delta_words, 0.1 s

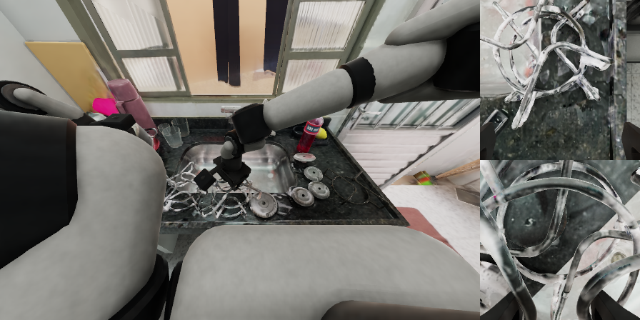R -26 376 253, -5 100 -5, -67 1 75, 43. L -297 271 256, 43 90 -1, 0 0 -100, 80. Base. Camera 488, 1 72 69, 100 -1 0

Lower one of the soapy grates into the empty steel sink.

R right 4 up 20 away 3 tipaway 0 close 43 L right 0 tipaway 0 close 1 B500500500
